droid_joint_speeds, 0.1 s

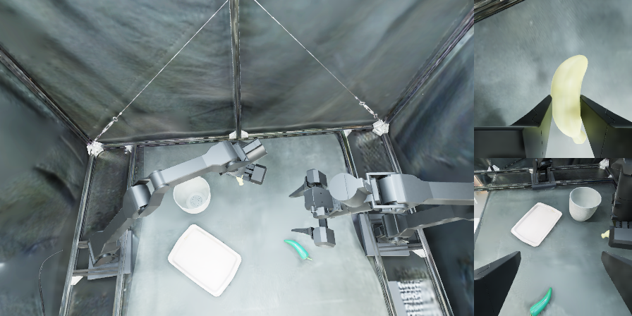R joints -1 70 73 -44 -1 1, 26 -120 291, 5 75 -66, 100 -8 -2, 86. L joints 19 136 128 -68 -11 -42, 234 9 106, 27 -14 -95, -40 -92 2, 23. Camera -160 30 1011, 44 -1 -90, -7 -100 -2

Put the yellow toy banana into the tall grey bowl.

[0.00, 0.00, 0.00, 0.00, 0.00, 0.00, 0.00, 0.00, 0.00, -0.02, 0.01, 0.00, 0.00, 1.00]
